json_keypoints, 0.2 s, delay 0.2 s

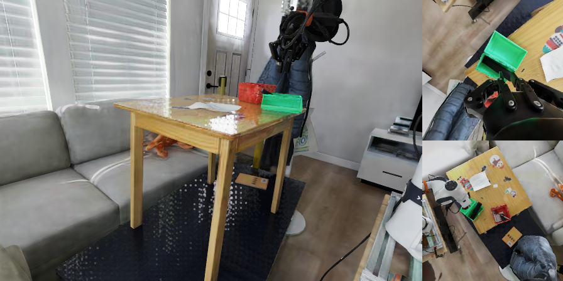R 468 -67 154, 12 -17 -98, 53 85 -8, 24. Camera 79 701 146, 64 -70 -32, -72 -69 7
{"arm": {"points": [453.7, -47.2, 271.1, 455.9, -86.2, 155.5, 479.3, -48.6, 151.8]}}

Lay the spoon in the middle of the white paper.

{"arm": {"points": [509.0, -88.5, 268.7, 510.5, -127.8, 153.2, 537.3, -93.5, 150.2]}}
